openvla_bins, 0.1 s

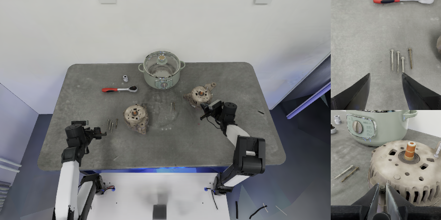R 212 -30 1014, -54 -46 70, 82 -48 32, 8. L -361 94 891, -5 -29 95, 100 -3 4, 39. Camera 979, 1 -50 -86

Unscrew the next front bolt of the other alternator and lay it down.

128 128 128 128 121 117 0 128 128 128 128 128 128 116
